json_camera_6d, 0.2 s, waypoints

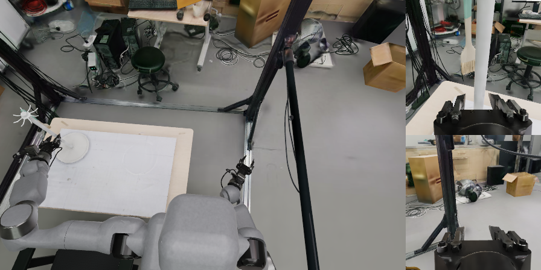R 286 138 1264, 49 -58 65, 85 49 -20, 44. L -845 4 1192, -24 -55 80, 96 -24 12, 42. Camera 1287, 2 -41 -91
{"right": {"position": [0.286, 0.138, 1.264], "rotation": [0.200, -0.648, -0.735, 0.847, 0.492, -0.203], "gripper": 0.044}, "left": {"position": [-0.845, 0.004, 1.192], "rotation": [-0.126, -0.799, -0.589, 0.962, -0.242, 0.124], "gripper": 0.042}}

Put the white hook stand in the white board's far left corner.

{"right": {"position": [0.286, 0.138, 1.264], "rotation": [0.199, -0.648, -0.735, 0.847, 0.492, -0.204], "gripper": 0.044}, "left": {"position": [-0.844, -0.001, 1.189], "rotation": [-0.119, -0.795, -0.595, 0.964, -0.235, 0.122], "gripper": 0.052}}
